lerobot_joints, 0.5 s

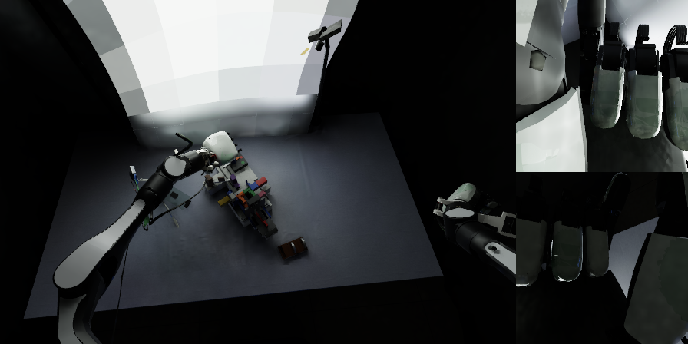R joints -68 -20 54 -56 -25 -16, 264 -602 226, -49 -26 -83, -85 37 39, 28, tips 51 102 65, 57 51 71, 21 75 0, 32 74 -16, 44 72 -32. L joints 13 -81 98 120 -24 -25, 592 92 140, -9 -11 -99, 60 -80 4, 28, tips 37 -99 67, 39 -50 74, 15 -76 5, 30 -74 -7, 46 -73 -20. Camera 135 9 953, 45 -5 -89, -11 -99 0
{"right_j1.pos": -67.9, "right_j2.pos": -20.3, "right_j3.pos": 54.1, "right_j4.pos": -56.0, "right_j5.pos": -25.0, "right_j6.pos": -16.0, "right_grip.pos": 30, "right_thumb_x.pos": 51.1, "right_thumb_y.pos": 101.7, "right_thumb_z.pos": 65.5, "right_index_x.pos": 56.9, "right_index_y.pos": 51.1, "right_index_z.pos": 70.8, "right_middle_x.pos": 20.9, "right_middle_y.pos": 75.2, "right_middle_z.pos": 0.1, "right_ring_x.pos": 32.0, "right_ring_y.pos": 74.0, "right_ring_z.pos": -15.8, "right_little_x.pos": 43.9, "right_little_y.pos": 72.3, "right_little_z.pos": -32.3, "left_j1.pos": 13.0, "left_j2.pos": -81.0, "left_j3.pos": 97.6, "left_j4.pos": 119.8, "left_j5.pos": -24.5, "left_j6.pos": -25.2, "left_grip.pos": 28, "left_thumb_x.pos": 36.9, "left_thumb_y.pos": -99.3, "left_thumb_z.pos": 67.5, "left_index_x.pos": 39.3, "left_index_y.pos": -50.0, "left_index_z.pos": 74.0, "left_middle_x.pos": 15.4, "left_middle_y.pos": -75.6, "left_middle_z.pos": 4.7, "left_ring_x.pos": 30.5, "left_ring_y.pos": -74.4, "left_ring_z.pos": -7.1, "left_little_x.pos": 45.8, "left_little_y.pos": -72.9, "left_little_z.pos": -19.7}

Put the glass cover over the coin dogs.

{"right_j1.pos": -67.9, "right_j2.pos": -20.3, "right_j3.pos": 54.1, "right_j4.pos": -56.0, "right_j5.pos": -25.0, "right_j6.pos": -16.0, "right_grip.pos": 35, "right_thumb_x.pos": 51.1, "right_thumb_y.pos": 101.0, "right_thumb_z.pos": 65.4, "right_index_x.pos": 56.9, "right_index_y.pos": 51.1, "right_index_z.pos": 70.8, "right_middle_x.pos": 20.9, "right_middle_y.pos": 75.2, "right_middle_z.pos": 0.1, "right_ring_x.pos": 32.0, "right_ring_y.pos": 74.0, "right_ring_z.pos": -15.8, "right_little_x.pos": 43.9, "right_little_y.pos": 72.3, "right_little_z.pos": -32.3, "left_j1.pos": 16.2, "left_j2.pos": -70.5, "left_j3.pos": 92.9, "left_j4.pos": 112.0, "left_j5.pos": -24.1, "left_j6.pos": -27.6, "left_grip.pos": 34, "left_thumb_x.pos": 36.9, "left_thumb_y.pos": -99.3, "left_thumb_z.pos": 67.5, "left_index_x.pos": 39.2, "left_index_y.pos": -50.7, "left_index_z.pos": 73.7, "left_middle_x.pos": 15.5, "left_middle_y.pos": -75.6, "left_middle_z.pos": 4.8, "left_ring_x.pos": 30.5, "left_ring_y.pos": -74.4, "left_ring_z.pos": -7.1, "left_little_x.pos": 45.8, "left_little_y.pos": -72.9, "left_little_z.pos": -19.7}
